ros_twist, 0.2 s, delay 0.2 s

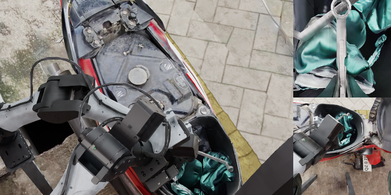R 275 -161 522, 49 -2 -87, -3 -100 1, 98. L 373 -105 163, 24 -11 -96, 5 -99 13, 10. Camera 81 -414 1444, 24 37 -90, 84 -54 0

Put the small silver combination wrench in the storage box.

right_twist: {linear: {x: 0.000, y: 0.000, z: 0.000}, angular: {x: 0.00, y: 0.00, z: 0.00}}
right_gripper: {position: 0.098}
left_twist: {linear: {x: -0.004, y: -0.007, z: 0.021}, angular: {x: 0.01, y: -0.02, z: -0.01}}
left_gripper: {position: 0.024}
